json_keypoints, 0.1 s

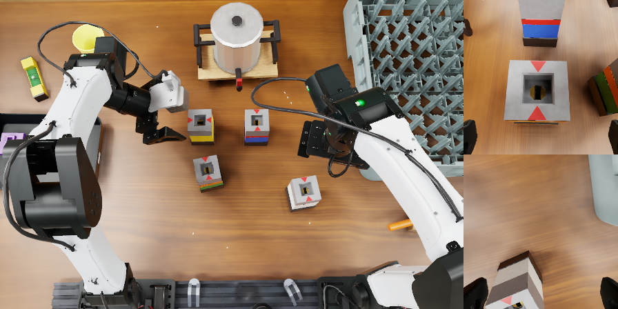R 273 -172 153, 10 -11 -99, -25 -96 8, 81. L 367 137 118, -2 -71 -71, -100 -1 3, 92. Camera 33 24 898, 30 0 -95, -1 -100 -1
{"right": {"points": [260.3, -159.7, 271.4, 285.5, -123.5, 148.8, 260.0, -221.0, 156.5]}, "left": {"points": [369.0, 221.9, 202.5, 311.1, 136.6, 119.5, 422.5, 137.6, 115.7]}}

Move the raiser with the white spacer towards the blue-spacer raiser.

{"right": {"points": [225.3, -141.2, 268.5, 226.7, -92.9, 147.4, 231.6, -194.5, 149.8]}, "left": {"points": [368.1, 227.1, 215.4, 313.6, 142.5, 129.3, 425.7, 143.5, 130.3]}}
